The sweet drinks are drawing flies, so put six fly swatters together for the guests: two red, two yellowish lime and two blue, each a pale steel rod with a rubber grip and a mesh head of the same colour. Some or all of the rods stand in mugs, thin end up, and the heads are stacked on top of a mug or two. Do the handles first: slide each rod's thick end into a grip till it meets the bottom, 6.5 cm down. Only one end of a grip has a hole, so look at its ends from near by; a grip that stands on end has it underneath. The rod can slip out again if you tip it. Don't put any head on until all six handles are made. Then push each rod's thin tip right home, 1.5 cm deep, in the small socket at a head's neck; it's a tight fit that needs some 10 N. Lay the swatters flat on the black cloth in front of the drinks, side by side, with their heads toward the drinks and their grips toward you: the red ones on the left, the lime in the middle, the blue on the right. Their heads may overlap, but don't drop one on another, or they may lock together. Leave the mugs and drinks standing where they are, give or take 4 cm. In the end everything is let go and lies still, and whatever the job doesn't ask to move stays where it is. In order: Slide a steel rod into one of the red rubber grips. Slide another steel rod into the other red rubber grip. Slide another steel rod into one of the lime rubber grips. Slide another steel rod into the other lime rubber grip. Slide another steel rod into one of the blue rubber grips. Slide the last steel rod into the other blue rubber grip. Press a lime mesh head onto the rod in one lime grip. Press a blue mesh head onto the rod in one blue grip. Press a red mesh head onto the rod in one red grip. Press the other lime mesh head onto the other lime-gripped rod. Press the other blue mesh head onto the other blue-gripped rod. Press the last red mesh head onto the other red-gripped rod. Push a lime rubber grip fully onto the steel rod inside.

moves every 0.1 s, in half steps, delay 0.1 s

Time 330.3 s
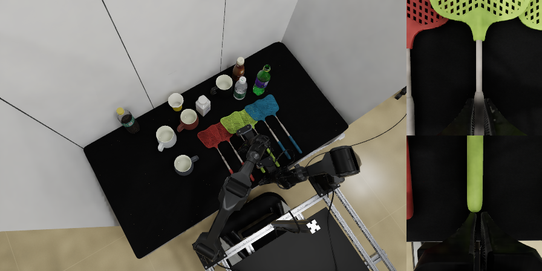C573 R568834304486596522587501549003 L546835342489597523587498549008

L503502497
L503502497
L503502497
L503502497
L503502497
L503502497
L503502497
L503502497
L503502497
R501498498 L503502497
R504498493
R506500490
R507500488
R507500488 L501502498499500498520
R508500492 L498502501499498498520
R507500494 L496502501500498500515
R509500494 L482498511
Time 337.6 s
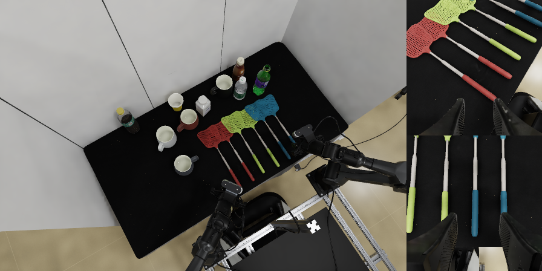C573 R595793333475588540587502550039 L523787284527575560591500459027

hold
hold
hold
hold
hold
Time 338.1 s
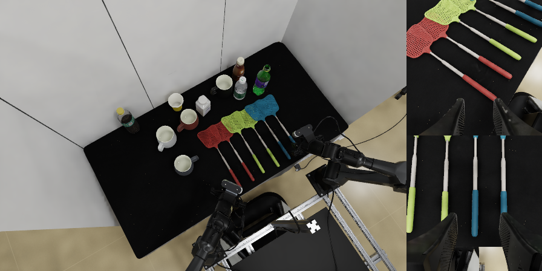C573 R595793333475588540587502550039 L523787284527575560591500459027

done
